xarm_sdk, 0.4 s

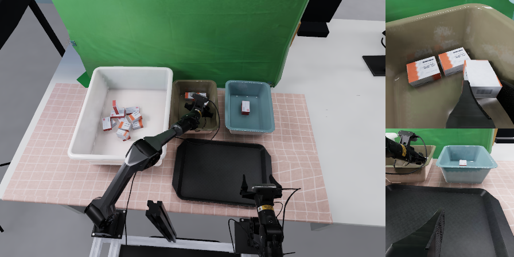R 172 -286 139, 95 5 -31, 6 -100 1, 100. L 571 -57 52, 81 -23 -54, -32 -94 -7, 37. Camera -142 -46 1029, 51 3 -86, 6 -100 1
right.set_servo_cartesian([172.2, -286.3, 138.6, 177.7, -71.6, 5.6])
right.set_gripper_position(850)
left.set_servo_cartesian([570.9, -57.4, 52.4, -172.5, -56.7, -25.0])
left.set_gripper_position(319)

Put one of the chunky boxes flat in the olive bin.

left.set_servo_cartesian([573.3, -56.9, 42.0, -171.9, -56.3, -25.2])
left.set_gripper_position(196)
